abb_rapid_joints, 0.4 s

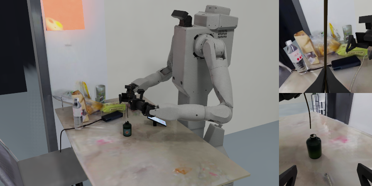R joints 5 -37 20 105 -26 -3 35, 501 -102 162, 49 85 -17, 87 -50 0, 87. L joints 2 33 -15 -102 23 -7 51, 537 98 256, 34 -94 0, -91 -33 -24, 3. Camera 1059 1694 926, -33 -88 -34, -94 35 0
T_ROB_R: MoveAbsJ [5.4,-36.9,20.1,104.5,-26.1,-3.3,35.3], vmax, fine, tool0;
T_ROB_R: g_MoveTo 87.4;
T_ROB_L: MoveAbsJ [2.4,32.8,-14.9,-101.6,22.8,-6.8,51.1], vmax, fine, tool0;
T_ROB_L: g_MoveTo 2.6;

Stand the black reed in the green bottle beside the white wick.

T_ROB_R: g_MoveTo 88.4;
T_ROB_L: MoveAbsJ [2.9,32.4,-15.4,-99.9,22.3,-8.2,51.5], vmax, fine, tool0;
T_ROB_L: g_MoveTo 0.0;
